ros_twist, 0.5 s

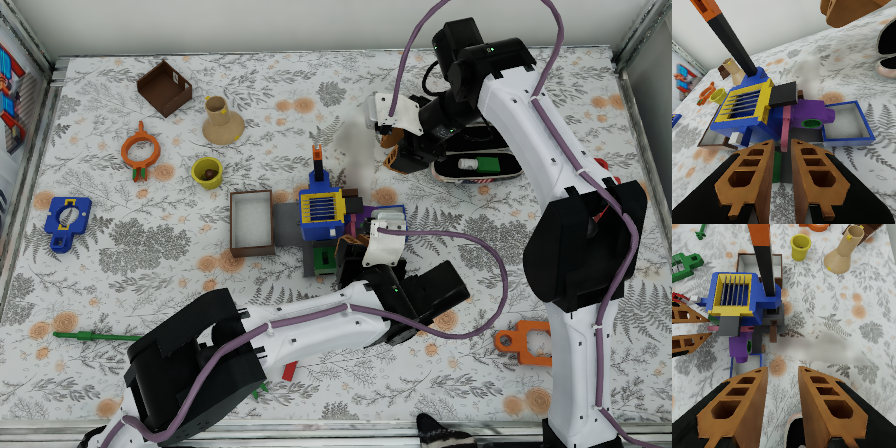R 453 -86 132, -1 61 -80, 100 5 3, 28. L 325 -27 79, 84 28 -47, 13 -93 -34, 13. Camera 5 -2 845, 42 0 -91, -1 -100 -1

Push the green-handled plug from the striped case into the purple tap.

right_twist: {linear: {x: 0.025, y: -0.089, z: -0.037}, angular: {x: -0.38, y: -0.06, z: -0.04}}
right_gripper: {position: 0.027}
left_twist: {linear: {x: -0.026, y: 0.059, z: 0.103}, angular: {x: -0.19, y: 0.03, z: -0.21}}
left_gripper: {position: 0.013}
